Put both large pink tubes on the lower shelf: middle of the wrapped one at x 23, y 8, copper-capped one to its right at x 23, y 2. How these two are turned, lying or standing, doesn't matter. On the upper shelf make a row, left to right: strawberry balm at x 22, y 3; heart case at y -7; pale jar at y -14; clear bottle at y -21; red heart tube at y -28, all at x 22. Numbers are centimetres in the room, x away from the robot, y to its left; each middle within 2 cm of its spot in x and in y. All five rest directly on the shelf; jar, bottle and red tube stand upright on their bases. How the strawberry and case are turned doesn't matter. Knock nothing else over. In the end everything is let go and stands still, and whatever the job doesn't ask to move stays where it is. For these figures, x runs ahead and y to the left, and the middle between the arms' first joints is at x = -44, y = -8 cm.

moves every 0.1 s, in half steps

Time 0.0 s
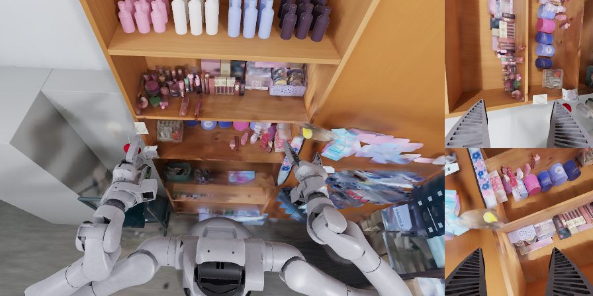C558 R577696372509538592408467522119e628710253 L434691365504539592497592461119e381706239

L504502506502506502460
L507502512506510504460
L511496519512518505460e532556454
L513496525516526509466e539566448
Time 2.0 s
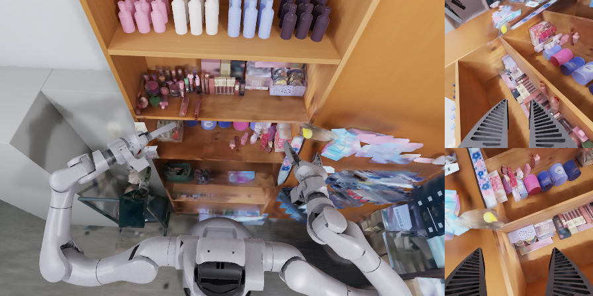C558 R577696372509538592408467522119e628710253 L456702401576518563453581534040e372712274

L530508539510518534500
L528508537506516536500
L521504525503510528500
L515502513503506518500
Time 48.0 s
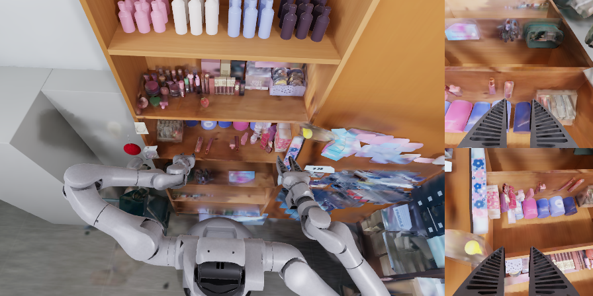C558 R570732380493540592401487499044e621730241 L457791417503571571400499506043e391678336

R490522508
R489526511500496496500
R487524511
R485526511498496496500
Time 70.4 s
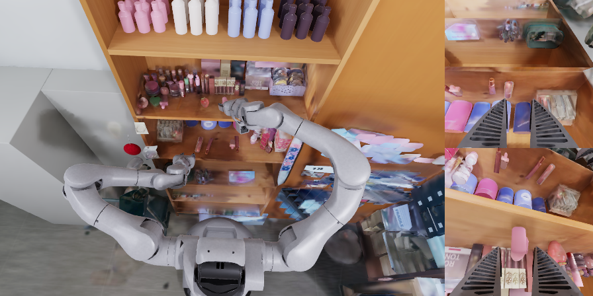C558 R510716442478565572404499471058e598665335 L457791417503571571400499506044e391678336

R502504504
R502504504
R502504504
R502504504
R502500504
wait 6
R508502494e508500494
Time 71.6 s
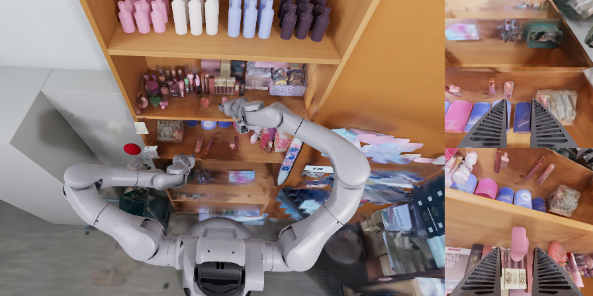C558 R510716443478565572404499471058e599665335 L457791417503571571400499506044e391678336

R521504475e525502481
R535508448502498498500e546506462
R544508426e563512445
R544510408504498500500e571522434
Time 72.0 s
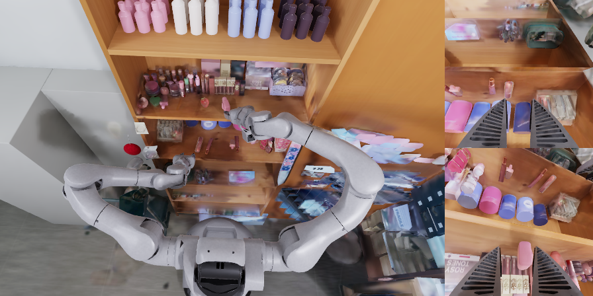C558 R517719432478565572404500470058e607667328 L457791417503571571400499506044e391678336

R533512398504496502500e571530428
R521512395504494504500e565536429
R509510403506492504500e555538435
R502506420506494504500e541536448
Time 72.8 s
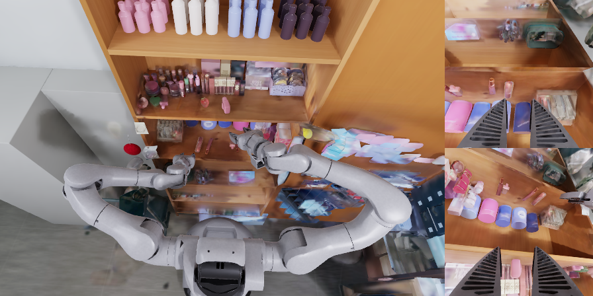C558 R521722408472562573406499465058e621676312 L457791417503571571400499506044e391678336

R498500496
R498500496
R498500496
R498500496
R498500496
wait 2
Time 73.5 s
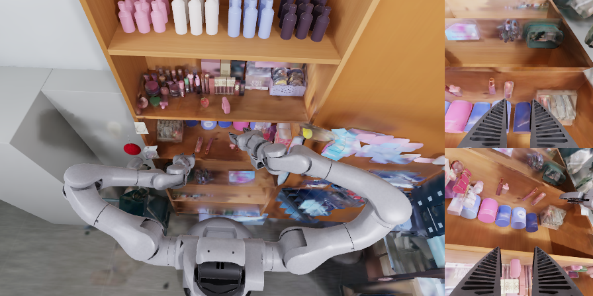C558 R521722408472562573406499465058e621676312 L457791417503571571400499506044e391678336

hold
R498504504498502502500e498498504
R497518514494506504500e491492512
R497540528488512507500e483488527
R498562544482518509500e474484543
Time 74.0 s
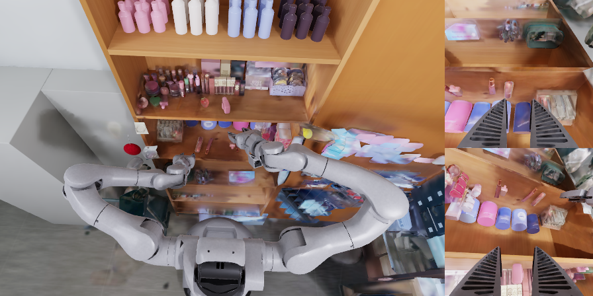C558 R520727411474564572405494470058e618674316 L457791417503571571400499506044e391678336

R503586558480526509500e463484556
R509606568480532507500e453486568
R520624571478536505500e444492577
R532638573480540503500e436500581
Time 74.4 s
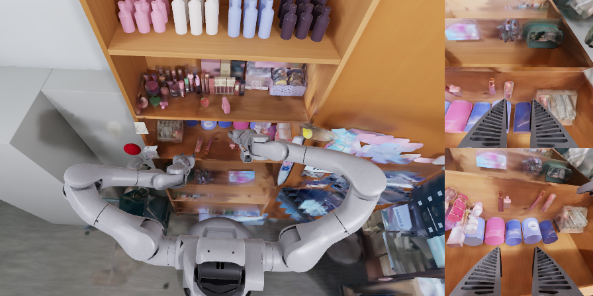C558 R523748425486572568401487494058e609672328 L457791417503571571400499506044e391678336

R544648572486544499500e426508584
R553650567490544493500e418518586
R559646559494542490500e414528582
R561634551499538488500e414538574
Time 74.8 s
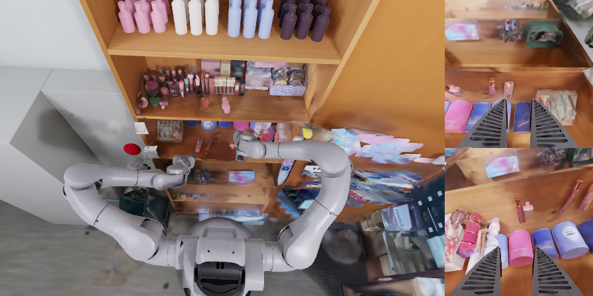C558 R534776438510576564404491525058e594676344 L457791417503571571400499506044e391678336

R558616541505536486500e413544566
R554600533509532486500e415550558
R545582526511526485500e420550546
R533562518511520487500e430546536
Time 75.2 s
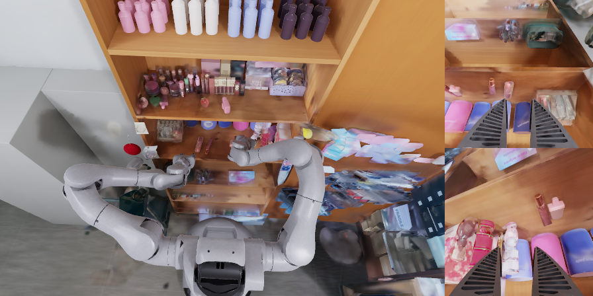C558 R545793445530569565410498544058e579684354 L457791417503571571400499506044e391678336

R521544515511516489500e441540525
R514530509510512494500e457532518
R508520504506506496500e474520509
R504510502e490510504
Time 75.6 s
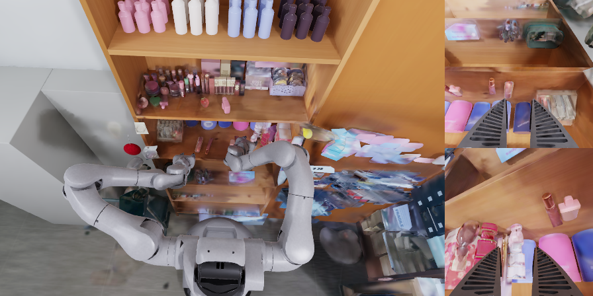C558 R548798446538564567413499549058e571689357 L457791417503571571400499506044e391678336

R500504500
hold
hold
hold
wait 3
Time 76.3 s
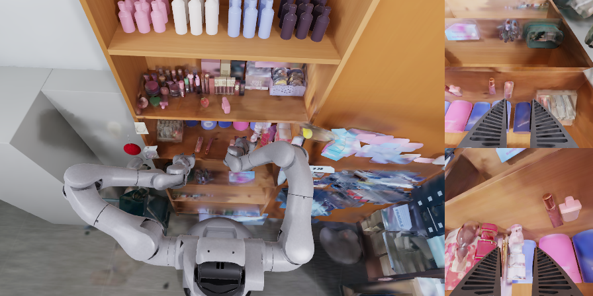C558 R548798447538564567413499550058e571690357 L457791417503571571400499506044e391678336

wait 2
R506508508500500500496
R511516515
R511518513
R511520513
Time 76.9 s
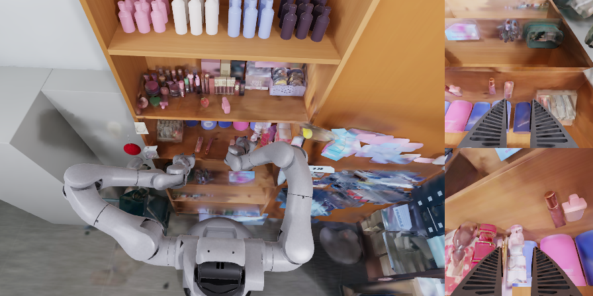C558 R549801449538564567414499550054e571692358 L457791417503571571400499506044e391678336

R511520519
R513522521
R513522519
R509514512
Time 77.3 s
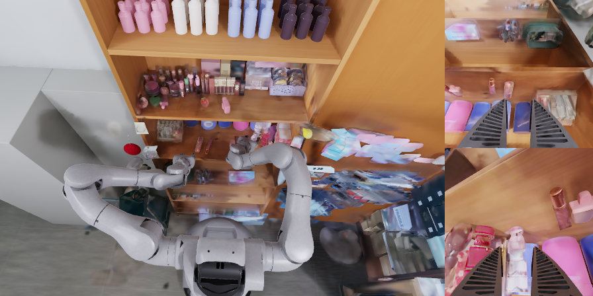C558 R551804452538564567414499551054e571696358 L457791417503571571400499506044e391678336

R509512514
R509514518
R511516517
R509514514
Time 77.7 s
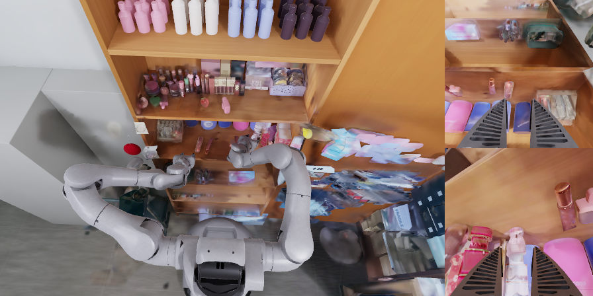C558 R553807455538564567414499551054e571698358 L457791417503571571400499506044e391678336

R509514514
R509512514
R506508510
R504506508
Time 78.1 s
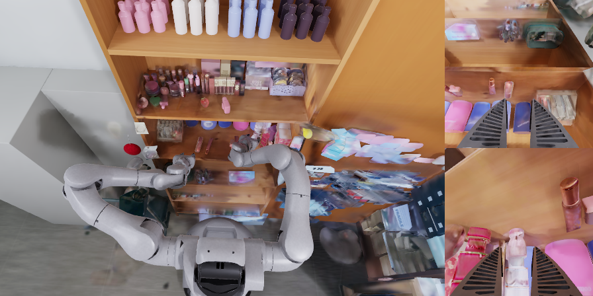C558 R554809457538564567414499551054e571700359 L457791417503571571400499506044e391678336

R504506506
R504504504
hold
R502500502500500500495
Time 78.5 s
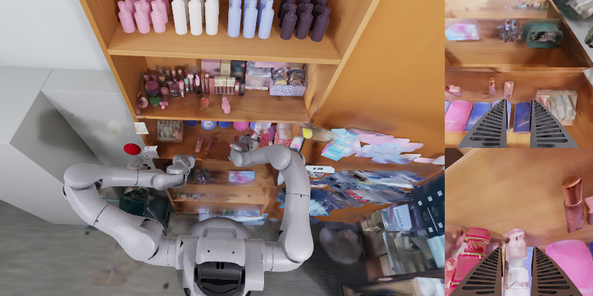C558 R554809458538564567414499551053e572701359 L457791417503571571400499506044e391678336

R502500502500500500495
R502500500498500500491
R500500500498498500491
R500498500500498500491
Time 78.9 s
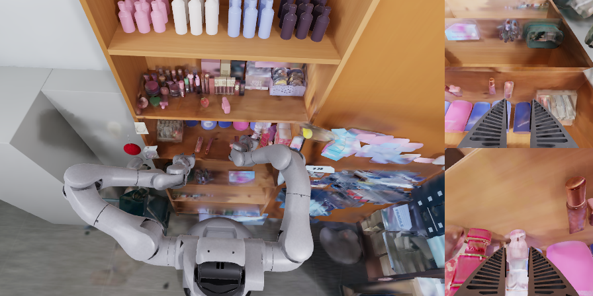C558 R555810458538564566414499550039e572701359 L457791417503571571400499506044e391678336

R498498502502500500491
R498498500500500500491
R498500498500498500491
R500498500500500500495
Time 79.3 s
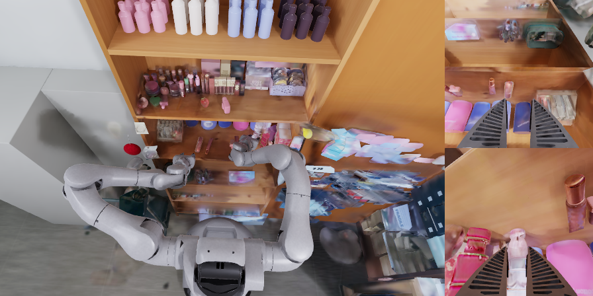C558 R555809458538564567414499551033e572700359 L457791417503571571400499506044e391678336

R498498500500500500495
R498490496500498500495
R498480496500500500506
R496466494
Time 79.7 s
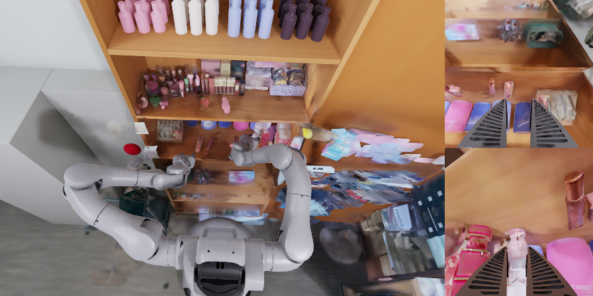C558 R555807458538564567414499551033e572699358 L457791417503571571400499506044e391678336

R494458492
R492472494
R494488496
R496500494
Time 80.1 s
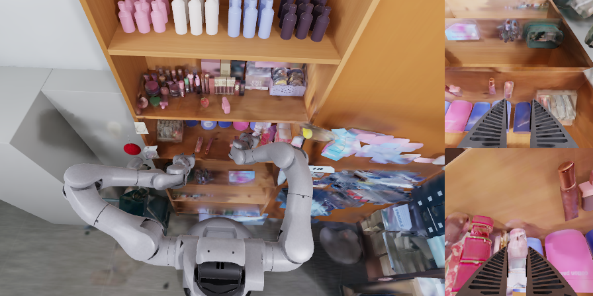C558 R555803458539564567414499551033e573695358 L457791417503571571400499506044e391678336

R496500494
R496500496
R496500496
R496500496
R496500496
R494500496
R496500496
R498500496
R498502496
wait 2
R495490482498496500500
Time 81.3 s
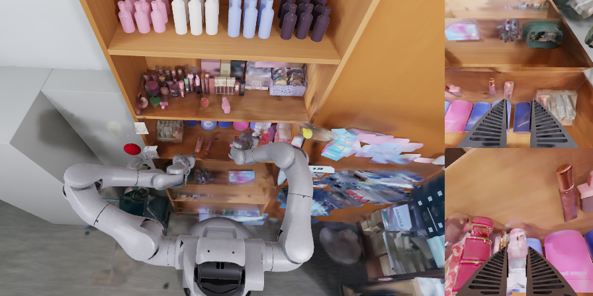C558 R554803456538564567413499550033e574694357 L457791417503571571400499506044e391678336

R492478466496492502500
R489452446496488502500
R488434428494484502500
R486422421494480504500
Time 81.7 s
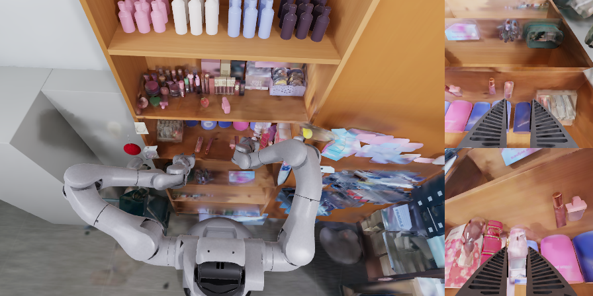C558 R551795443530569566409499542033e580681353 L457791417503571571400499506044e391678336

R486416419494480504500
R484412421494480502500
R482406427494480502500
R485400435496480502500
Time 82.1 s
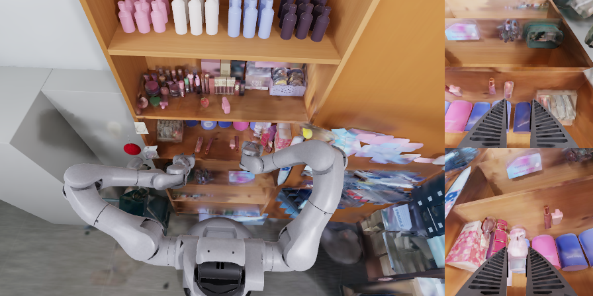C558 R548779427520573566404499529033e590663339 L457791417503571571400499506044e391678336

R485394439496482500500
R485388449498482500500
R484384457500484500500
R484380467502486502500
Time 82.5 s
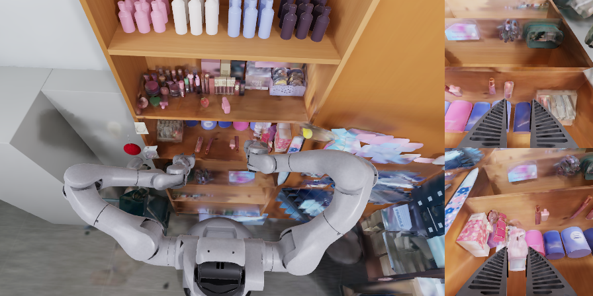C558 R545758416512574566402500518033e598651322 L457791417503571571400499506044e391678336

R485376473504486500500
R485374483504488500500
R486372493506488500500
R486370509508488502500
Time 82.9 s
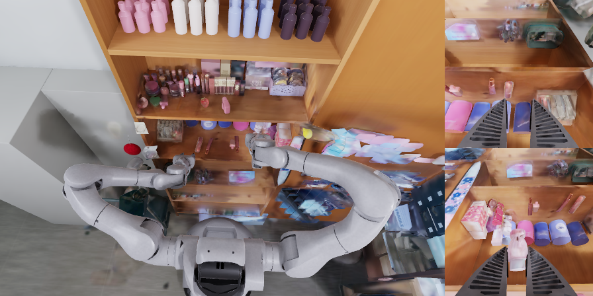C558 R542735412506573568400500508033e603646307 L457791417503571571400499506044e391678336

R485372515508490502500
R478378531508488502500
R472384547510486500500
R480428543508492500500
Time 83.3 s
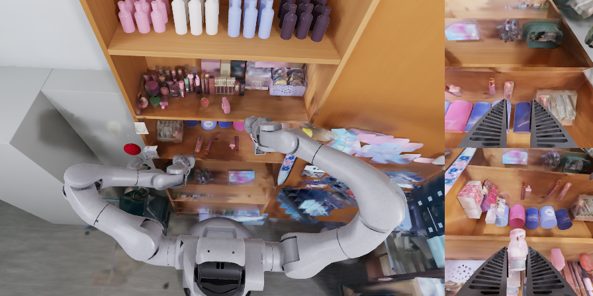C558 R537713418499570572400499500033e602644304 L457791417503571571400499506044e391678336

R490468537506496500500
R491490530502496500500
R489488531502496500500
R491486530504496500500
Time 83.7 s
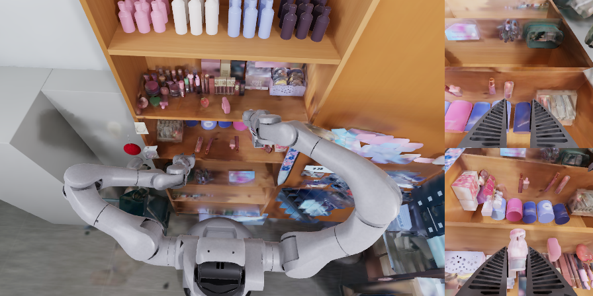C558 R535710423497568573400499497033e600644306 L457791417503571571400499506044e391678336

R491488530
R489488531504496498500
R491490528
R491496526502496500500
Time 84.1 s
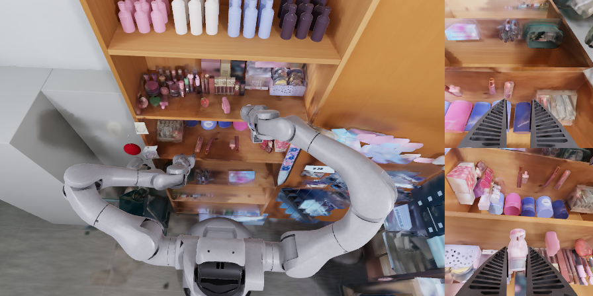C558 R532708428496567574400500494033e599644309 L457791417503571571400499506044e391678336

R491500530
R492502532502498500500
R490502533504496500500
R490502533
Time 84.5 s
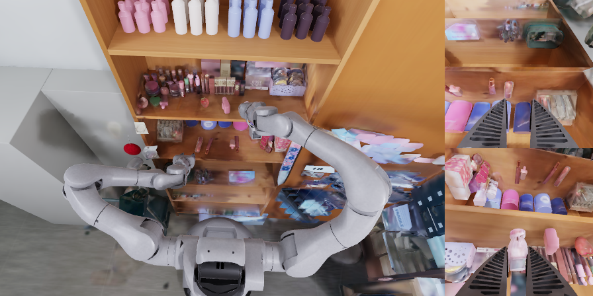C558 R530709433494566575400500492033e597644313 L457791417503571571400499506044e391678336

R492502532
R492500532504498500500
R491500528
R493504524
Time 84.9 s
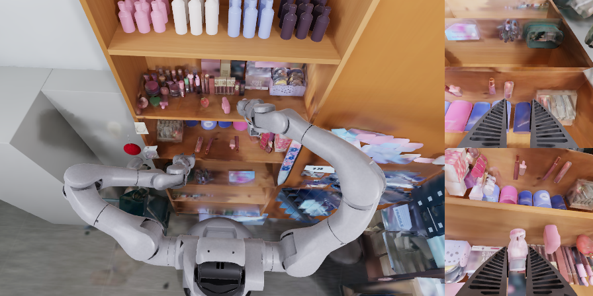C558 R529710438493565575400500491033e596645316 L457791417503571571400499506044e391678336

R495506522
R497506520
R497504518504498500500
R497504518
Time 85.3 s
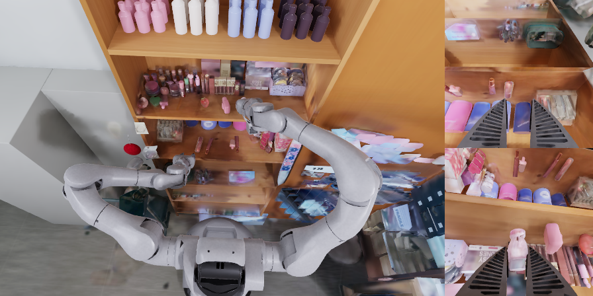C558 R528711441492564576400500490033e595646318 L457791417503571571400499506044e391678336

R499508514
R499510512
R499508512
R501502514
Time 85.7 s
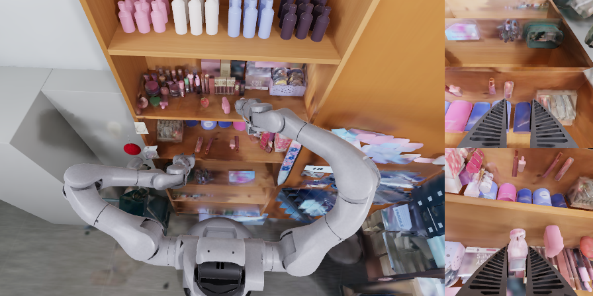C558 R527713442492565576401500490033e594647320 L457791417503571571400499506044e391678336

R503502512
R503502512
R502504510
R502504510
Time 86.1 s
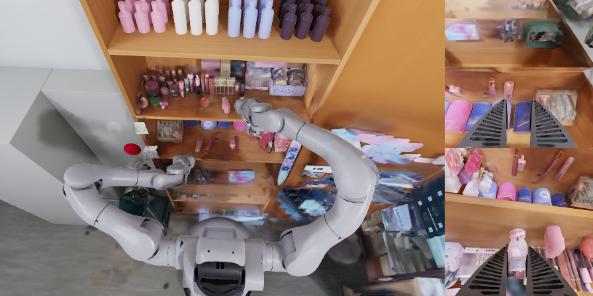C558 R527714443492564576401499490033e594647321 L457791417503571571400499506044e391678336

R502504510
R502506510
R502506510
R502506510
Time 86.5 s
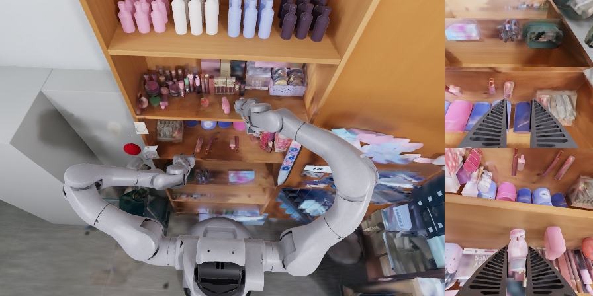C558 R526715444492564576401499490033e594647321 L457791417503571571400499506044e391678336

R502506510
R504506510
R505506512
R504504510
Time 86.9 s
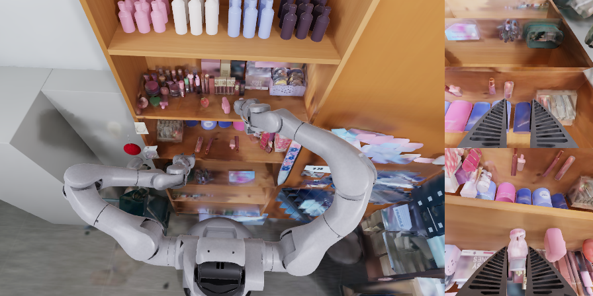C558 R526716445492564576401499489033e594648322 L457791417503571571400499506044e391678336

R506502508
R506498508
R506498508
R506498508
R506500508
R506500506
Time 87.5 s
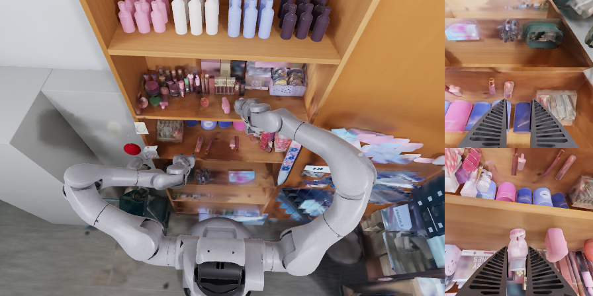C558 R526716445492564576401500490033e593648322 L457791417503571571400499506044e391678336

R504500504
R504500504
R504500504
R504500504
hold
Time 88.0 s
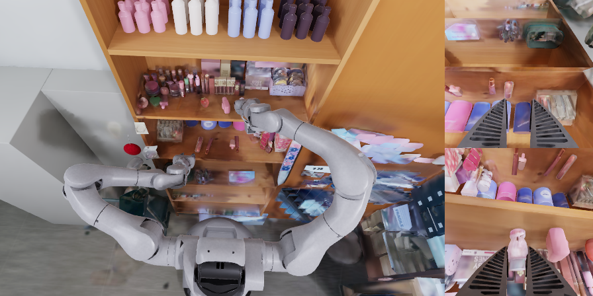C558 R527716445492564576401500490033e594648322 L457791417503571571400499506044e391678336

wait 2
R500502502
R500504500
R500504500500498500534
R500502498500498500534
R500504498500500500520
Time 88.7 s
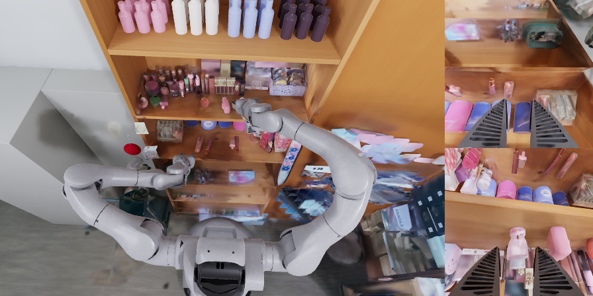C558 R527716446491563577401499489063e594648322 L457791417503571571400499506044e391678336

R500504496
R500506494
R500506494
R500504496
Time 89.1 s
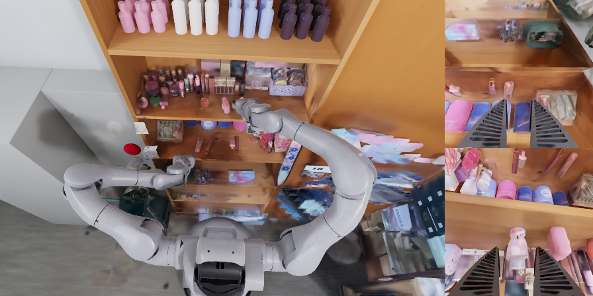C558 R527716446492563577401499490064e594648322 L457791417503571571400499506044e391678336

R500504496
R500504496
R500504496
R500504496
R500504496
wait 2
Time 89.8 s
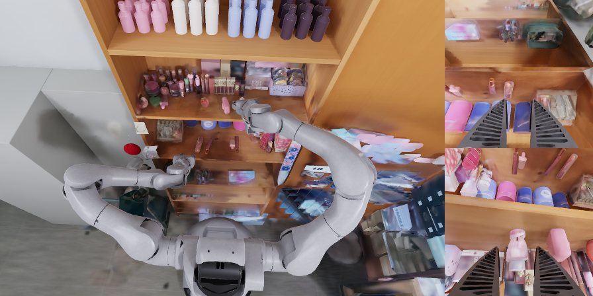C558 R527717446492564577401500489064e594648322 L457791417503571571400499506044e391678336

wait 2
R502500494e502498498
R507500482e509498488
R516498461500502500500e521496473
R521498441502504500500e532496458
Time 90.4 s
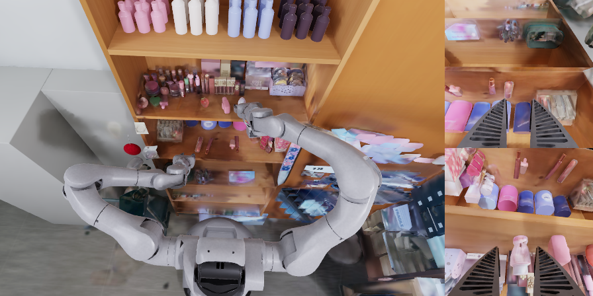C558 R529718440493564577400500491064e597648318 L457791417503571571400499506044e391678336

R522498423502504500500e539498446
R519502405502504502500e545502438
R513506393e549508434
R506510384e549514432
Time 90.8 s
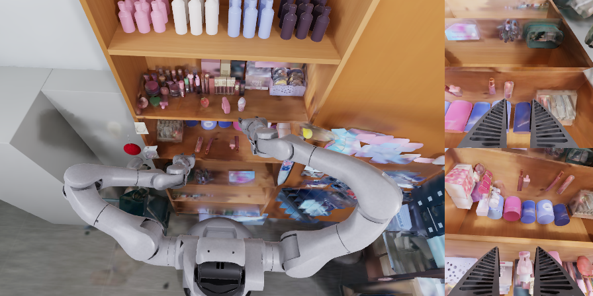C558 R534721421495563577400501493064e606649307 L457791417503571571400499506044e391678336

R500514380502500502500e547522434
R494516380504500504500e545526440
R490520386504498504500e541530444
R489520398504496502500e534530452
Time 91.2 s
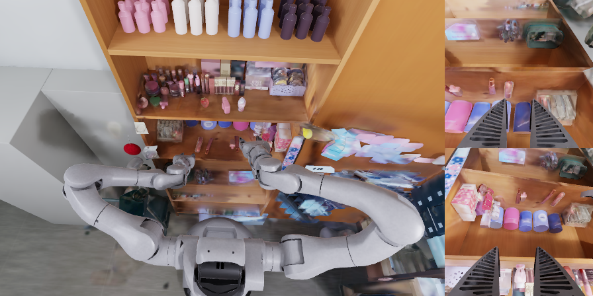C558 R533725398494562578400500492064e614654296 L457791417503571571400499506044e391678336

R488518413e526526463
R489514434502496502500e519522473
R492506460e513516481
R497498484e506506492
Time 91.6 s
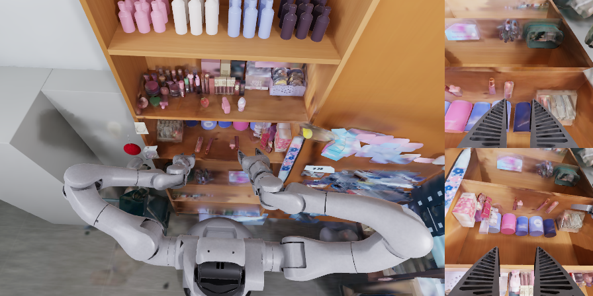C558 R532728387492561579400500490064e618658291 L457791417503571571400499506044e391678336

R500496498
hold
hold
hold
R498498508e498500506
